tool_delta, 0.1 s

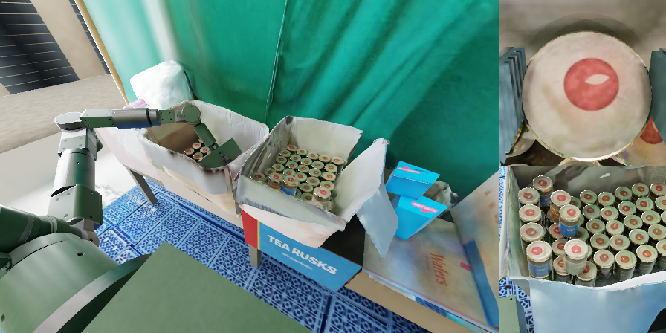R 355 98 207, -61 55 57, 69 0 73, 86. L -64 472 470, 51 80 -33, -66 11 -74, 47. Base. Head 29 40. Camera 583, -2 65 76, 100 3 0

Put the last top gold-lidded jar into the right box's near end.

R500500500500500500499 L501502497499500500455 B500500500 E500500
